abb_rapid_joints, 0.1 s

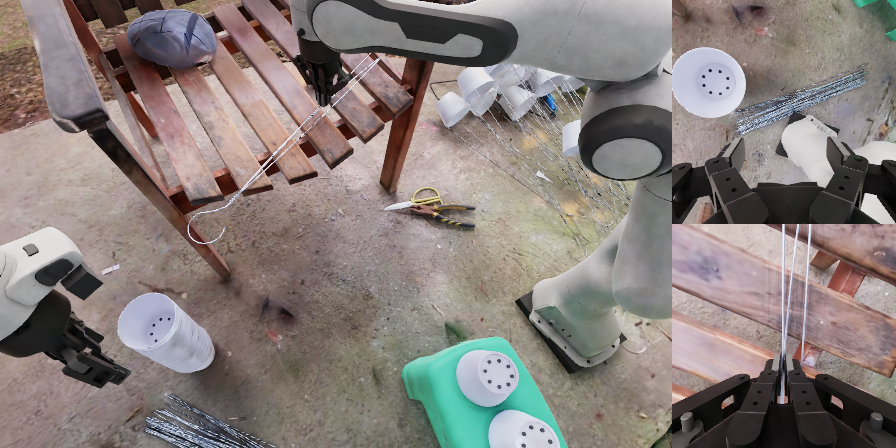R joints 33 25 5 -66 -3 90 54, 551 -88 430, 0 -2 -100, -88 -47 1, 3. L joints -7 -47 -3 -138 -11 79 10, 231 395 442, -24 -10 -97, -88 -41 26, 73. Camera 18 156 969, 42 -22 -88, -45 -89 0
T_ROB_R: MoveAbsJ [33.1,25.1,4.6,-65.8,-3.1,90.3,53.9], vmax, fine, tool0;
T_ROB_R: g_MoveTo 3.2;
T_ROB_L: MoveAbsJ [-6.7,-46.9,-3.4,-138.2,-10.6,78.7,10.5], vmax, fine, tool0;
T_ROB_L: g_MoveTo 72.9;

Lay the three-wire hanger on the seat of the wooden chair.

T_ROB_R: MoveAbsJ [32.8,26.3,5.2,-64.2,-2.1,90.4,51.2], vmax, fine, tool0;
T_ROB_R: g_MoveTo 0.0;
T_ROB_L: g_MoveTo 73.1;
